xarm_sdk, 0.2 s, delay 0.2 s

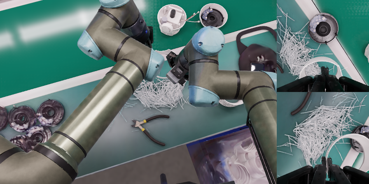R 494 -245 118, 13 11 -99, 79 59 17, 5. L 570 -162 154, -14 -33 -93, 88 -48 4, 0. Camera 194 -50 1000, 27 -5 -96, -18 -98 0
right.set_servo_cartesian([493.6, -244.7, 117.6, 170.2, -0.7, 126.8])
right.set_gripper_position(46)
left.set_servo_cartesian([570.0, -162.3, 154.4, 177.7, 20.9, 60.7])
left.set_gripper_position(0)

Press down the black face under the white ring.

right.set_servo_cartesian([551.0, -160.7, 83.7, 170.2, -0.6, 130.2])
right.set_gripper_position(3)
left.set_servo_cartesian([607.5, -83.0, 112.1, 179.7, 20.0, 69.2])
